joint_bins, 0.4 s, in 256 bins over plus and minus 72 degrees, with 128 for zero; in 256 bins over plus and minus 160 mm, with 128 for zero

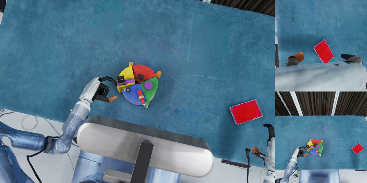R joints 12 -58 -10 -101 -77 95 -3, 314 -429 208, 44 29 -85, 89 -4 45, 83, tips 0 84 131, -8 154 136, -13 79 74, -29 85 66, -47 88 59. L joints -30 -92 -13 -109 41 68 -2, 377 126 119, 19 -94 -28, 95 25 -20, 46, tips -1 96 120, 14 138 136, 23 76 92, 36 81 76, 55 87 71. Camera 216 -5 1103, 18 4 -98, 23 -97 0

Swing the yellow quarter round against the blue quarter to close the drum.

128 128 128 128 128 128 128 222 128 128 128 128 128 128 128 128 128 128 128 128 128 128 128 128 123 127 127 125 133 130 128 128 128 128 128 128 128 128 128 128 128 128 128 128 128 128
